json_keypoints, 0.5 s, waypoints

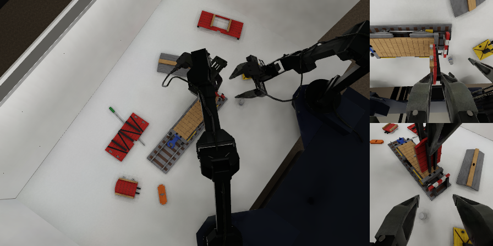R 263 -171 108, 49 58 -65, 76 -65 -1, 69. L 309 -93 164, -34 0 -94, -5 -100 2, 13. Camera 177 251 1280, 13 -17 -98, -80 -60 0
{"right": {"points": [204.0, -240.7, 185.2, 229.5, -141.8, 108.1, 296.7, -199.5, 107.3]}, "left": {"points": [350.5, -92.4, 276.2, 308.6, -108.9, 163.8, 310.2, -76.4, 163.2]}}

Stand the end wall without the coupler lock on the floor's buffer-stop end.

{"right": {"points": [203.9, -240.8, 185.1, 229.3, -141.7, 108.1, 296.8, -199.6, 107.2]}, "left": {"points": [351.3, -92.1, 265.5, 309.8, -102.4, 153.0, 310.8, -82.5, 152.5]}}
